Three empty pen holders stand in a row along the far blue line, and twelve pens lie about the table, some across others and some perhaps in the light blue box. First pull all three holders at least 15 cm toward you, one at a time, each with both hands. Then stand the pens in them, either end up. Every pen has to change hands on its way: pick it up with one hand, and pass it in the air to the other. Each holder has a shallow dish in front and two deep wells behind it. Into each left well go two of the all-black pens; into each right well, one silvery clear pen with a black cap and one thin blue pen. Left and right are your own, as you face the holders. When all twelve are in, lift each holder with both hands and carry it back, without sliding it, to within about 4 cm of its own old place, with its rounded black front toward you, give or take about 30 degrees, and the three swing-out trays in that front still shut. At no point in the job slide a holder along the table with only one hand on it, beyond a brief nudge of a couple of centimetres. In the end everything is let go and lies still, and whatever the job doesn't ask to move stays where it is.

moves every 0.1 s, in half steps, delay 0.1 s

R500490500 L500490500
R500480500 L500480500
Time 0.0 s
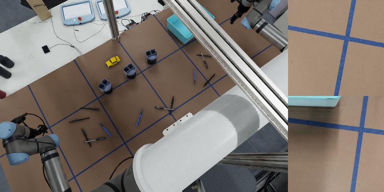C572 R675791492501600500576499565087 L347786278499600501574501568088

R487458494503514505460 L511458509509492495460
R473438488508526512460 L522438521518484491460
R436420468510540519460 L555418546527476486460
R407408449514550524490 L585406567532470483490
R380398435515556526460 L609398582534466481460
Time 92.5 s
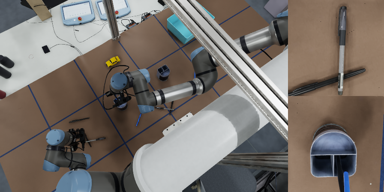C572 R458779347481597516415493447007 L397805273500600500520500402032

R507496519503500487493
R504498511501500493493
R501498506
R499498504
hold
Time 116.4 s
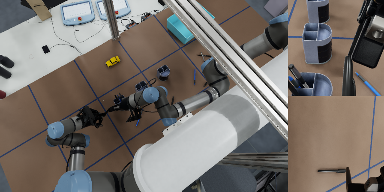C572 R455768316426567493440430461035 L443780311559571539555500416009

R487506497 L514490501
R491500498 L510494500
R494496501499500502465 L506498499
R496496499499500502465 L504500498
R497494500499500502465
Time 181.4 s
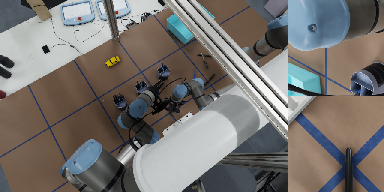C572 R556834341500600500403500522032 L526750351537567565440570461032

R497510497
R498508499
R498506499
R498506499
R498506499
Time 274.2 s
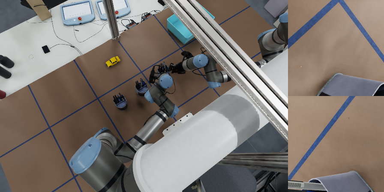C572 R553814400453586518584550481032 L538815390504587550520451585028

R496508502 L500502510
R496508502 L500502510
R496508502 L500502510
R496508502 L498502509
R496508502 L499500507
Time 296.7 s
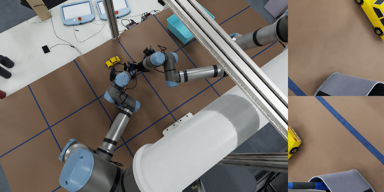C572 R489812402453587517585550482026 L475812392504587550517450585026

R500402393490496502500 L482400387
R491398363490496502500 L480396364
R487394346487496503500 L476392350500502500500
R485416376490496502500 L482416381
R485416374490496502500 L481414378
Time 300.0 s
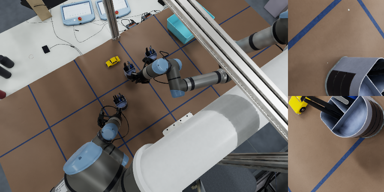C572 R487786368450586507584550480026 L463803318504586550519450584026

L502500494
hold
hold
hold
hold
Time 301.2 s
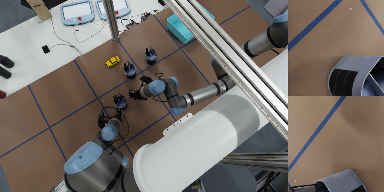C572 R484800341450587507584550480026 L464803317504586550519450584026

R497518438
R497506466
R497502482
R498498490
R497498495
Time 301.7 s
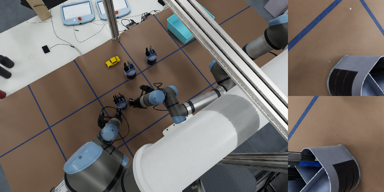C572 R483804331450587507584550480026 L464803317504586550519450584026

hold
hold
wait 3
R495506509 L495506509
R489510517 L493512518
R484516523 L490516525
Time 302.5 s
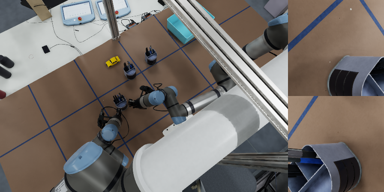C572 R483804330450586507584550480026 L463803317504586550519450585026

R480520525 L487518531
R477522528 L488520534
R477522528 L486522535
R477522528 L486522535
R477522528 L486522535
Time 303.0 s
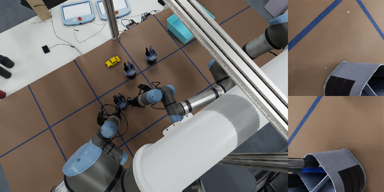C572 R480806334450586507584550480026 L462806321504587550519450585026

R482518522 L490518528
R482518519 L490516525
R483518517 L491516524
R484518516 L492516522
R484518516 L493516521
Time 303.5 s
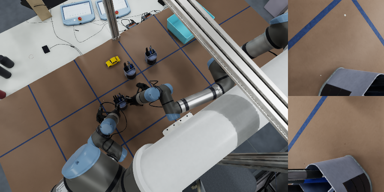C572 R477809337450586507584550480026 L459809325504587550519450585026

R484516513 L495516519
R485516511 L496516517
R487516510 L497514516
R491512508 L500510513
R492512506 L501510511
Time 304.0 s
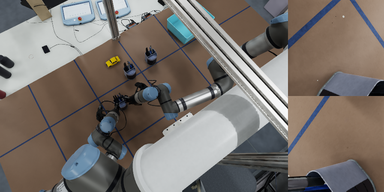C572 R475812339450586507584550480026 L459811328504587550519450585026

R492510504 L500510510
R493510502 L501510508
R493510502 L501510508
R493510502 L501510508
R493510502 L501508508
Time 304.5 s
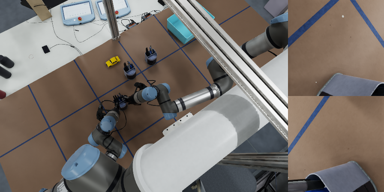C572 R474814339450586507584550480026 L458813329504587550519450585026

R496508502 L502508507
R496508502 L501506506
R496506502 L501506506
R496506502 L501506506
R496506502 L501506506
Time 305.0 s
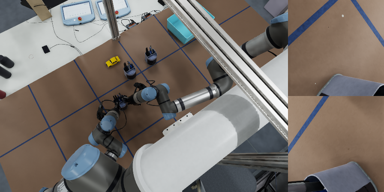C572 R473815340450586507584550480026 L458814330504587550519450585026

R496506502 L502506504
R496508502 L502506504
R496508502 L502506504
R494508501 L503506505
R494506501 L503506505
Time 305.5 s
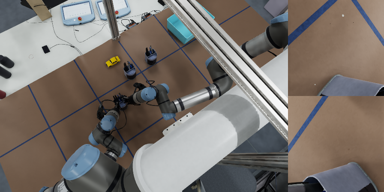C572 R472816340450586507584550480026 L458815331504587550519450585026

R497504500 L502506504
R497504500498500499474 L503504503500502500475
R499502502498500499474 L503502503500502500475
R499502502500500500474 L503502503500502500475
hold
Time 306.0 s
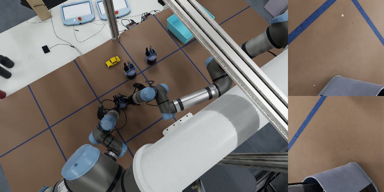C572 R472817340450587506584550480022 L459816332504586550520450584022

R502502501500500500482 L500502500500500500483
R502504504501500498486 L497506497499500502490
R502502501501500498486 L497506497499500502490
R502502501501500498486 L497506497499500502490
L498506496
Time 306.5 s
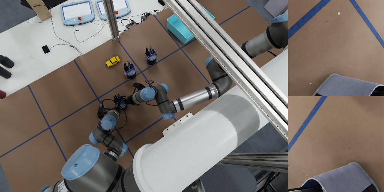C572 R472816340450587506584550480013 L459816332505586551520449584011

L497506495
L497504495
L497504495
L497504495
L497504495
R502496501 L498498496
R500490500 L498490499
R499468502 L497470500
R496448505 L495450503
R489446514 L487448513
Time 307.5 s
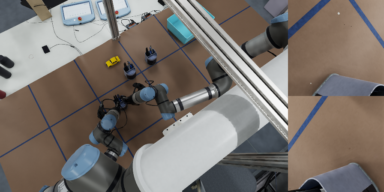C572 R472815340451587507585549480013 L459815332505586550520450584011

R481452520 L479452519
R482466519 L480466517
R478476523 L477478522
R476484526 L475486524
R473490530 L471492528
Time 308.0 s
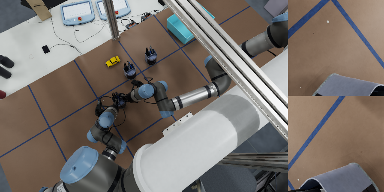C572 R469809342451587507585549480013 L457808334505586550520450584011

R472494531 L470496530
R470496533 L469498531
R469498534 L468498533500498500490
R469498534 L468500533
R468498536499498502490 L468500533
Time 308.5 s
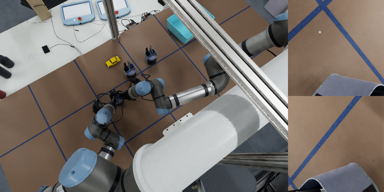C572 R466809346451587507585549480013 L453808338505586550520450584011

R468498536 L468500533
R468498536 L466498534
R468496536 L466498534
R468496536 L466498534
R468496536 L468498533500498500490
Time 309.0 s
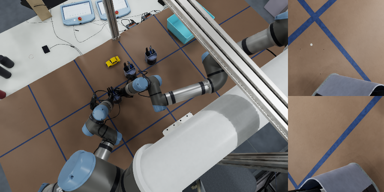C572 R461809352451587506585549481013 L448808344504586550520450584011

R469498534 L468498533
R469498534 L468500533
R469498534 L468500533
R468498536 L468500533
R468496536500498500490 L466498532
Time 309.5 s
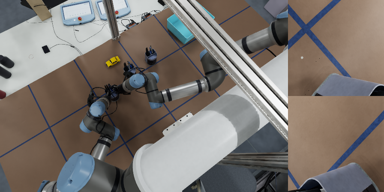C572 R456809357451587506585550481013 L444808349504587550519450585011

R468496536 L466498532
R468496536 L466498532500498500490
R468496536 L468498533
R468498536 L466500534
R468498536 L466500534
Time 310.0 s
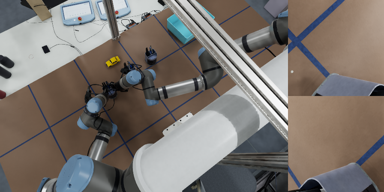C572 R452809362451587505585549481013 L439808354504587550519450585011

R468498536 L466500534
R468498536 L465500533
R469498534 L466500532
R469502534 L466504532500498500490
R469506534 L467508530
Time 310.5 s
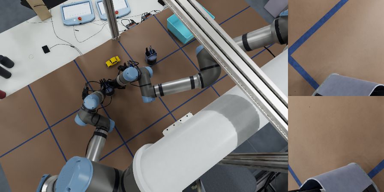C572 R447809366451587505585549481013 L435808359504587550519450585011

R473514530 L471516528
R477522525 L475524524
R485528518 L482530516
R490534512 L487536510
R494534508 L491536505
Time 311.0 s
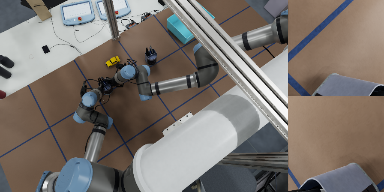C572 R443812371451587505585549481013 L431811363504587550518450585011

R496534505 L493536502
R499526502 L496528499
R500518500 L497520497
R500510500502498501514 L497512497500498500516
R500504500502498501513 L497508497500498500516
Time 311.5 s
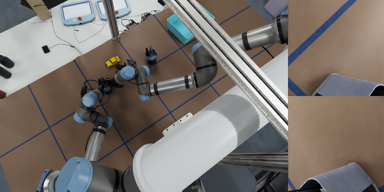C572 R443816372451587505585549481013 L430815364504586550518450585011

R500502500500498500513 L497504497500498500516
R500502500500500500513 L497504497500498500516
R514478499500500500512 L498480483500498500514
R527452496 L499456470
R545428490 L500428453
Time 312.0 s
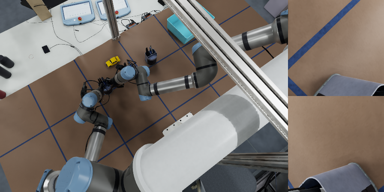C572 R443816371450587505585550482026 L430815363503586550518450585027

R560414487 L497410441
R571404481 L498400431
R577400476 L497396425
R580398473 L498394421
R581398471 L498392418
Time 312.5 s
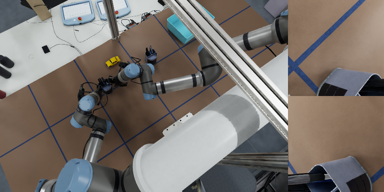C572 R451803369450587505585550482026 L430803354503586550517450585026

R582398467500500500540 L499392416500500500540
R582398467500500500540 L499392416500500500540
R582398467500500500540 L499392416500500500540
R582398467500500500540 L499392416500500500540
R564424475500500500535 L499418435500500500535
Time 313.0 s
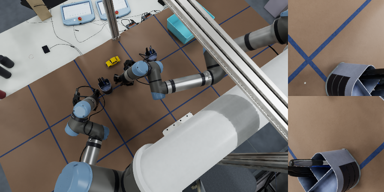C572 R462787365450587505585550482042 L430787342503586550517450585043

R545448483500500500521 L500442456500500500519
R527472489500500500506 L500466474
R515488494 L500482487
R508496496 L499490494
R504500498 L500494497
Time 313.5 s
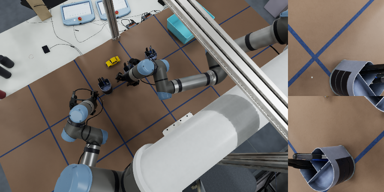C572 R468779362450586505585550482070 L430779335503587550517450585070

hold
hold
hold
hold
hold
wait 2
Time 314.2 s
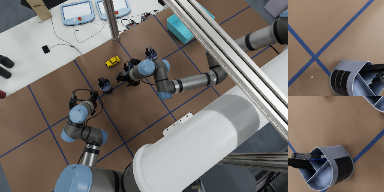C572 R469779362450587505585550482070 L430778335503586550517450585070

hold
hold
hold
R500496500
hold
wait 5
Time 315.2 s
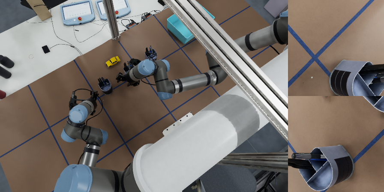C572 R469779362450587505585550482070 L429778335503586550517450585070

hold
hold
hold
hold
hold
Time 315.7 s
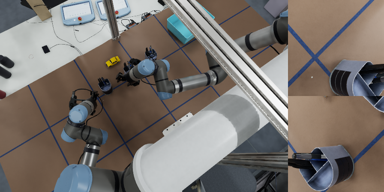C572 R469779362450586505585550482070 L430778335503586550517450585070

hold
hold
hold
hold
hold
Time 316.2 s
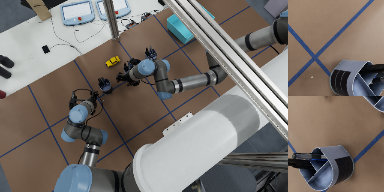C572 R469779362450586505585550482070 L430778335503586550517450585070

done
